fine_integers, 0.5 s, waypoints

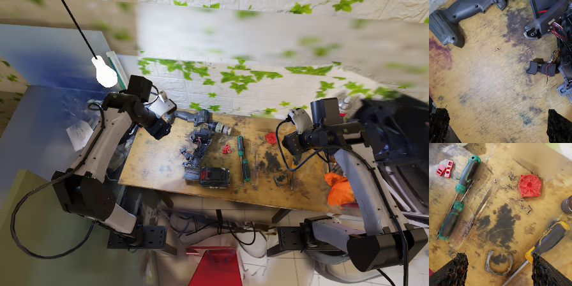R 276 -232 223, 43 26 -86, 45 -89 -4, 51. L 355 223 205, 34 -18 -92, -70 -70 -12, 78. Camera -112 5 906, 49 3 -87, 1 -100 -2
27638,-23189,22321,-28107,-6550,-7393,5132,35505,22267,20464,28041,-11970,6105,7760

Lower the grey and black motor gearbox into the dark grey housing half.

27728,-18225,20811,-26357,-8944,-8106,3972,39204,16509,18807,25393,-16325,6347,7134
